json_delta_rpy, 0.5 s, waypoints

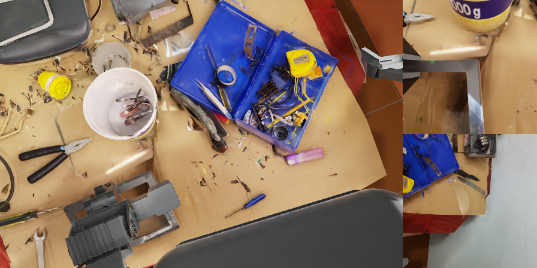R 359 -342 249, 78 19 -60, 24 -97 0, 107. L 237 203 72, 37 6 -93, -92 -12 -37, 15. Camera 170 34 881, 17 -5 -98, -27 -96 0

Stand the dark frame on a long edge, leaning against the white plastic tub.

{"left": {"position": {"x": 5.3, "y": -20.4, "z": 36.1}, "rotation": {"roll": 1.9, "pitch": -18.5, "yaw": -5.2}, "grip": 0.00}}
